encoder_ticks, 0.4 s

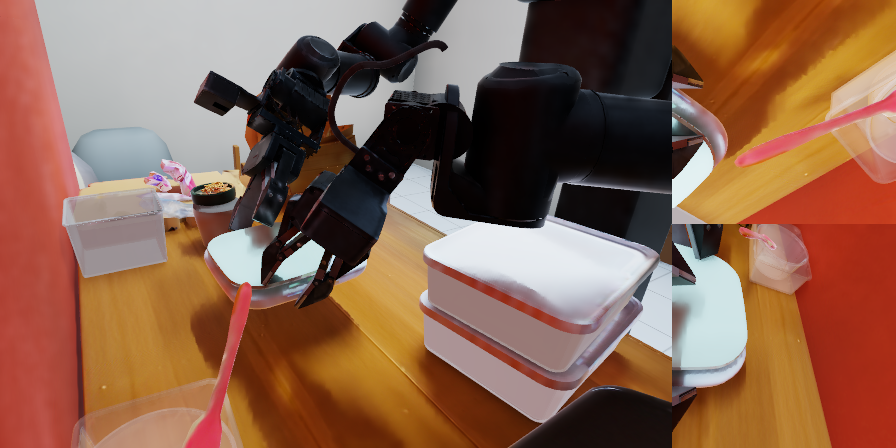R joints -24 -20 33 -85 -76 44 -25, 526 -29 110, 53 50 -68, 16 -85 -50, 75. L joints -21 22 -30 -85 118 14 60, 522 98 97, 41 -33 -85, 65 -55 53, 36. Camera 659 462 341, -42 -81 -41, -89 46 2
1774,1821,2418,1080,1182,2550,1765,75,1806,2297,1703,1080,3392,2205,2732,36

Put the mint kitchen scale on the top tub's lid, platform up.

1884,1771,2369,835,1059,2596,1609,73,1956,2346,1752,786,3399,2114,2854,33
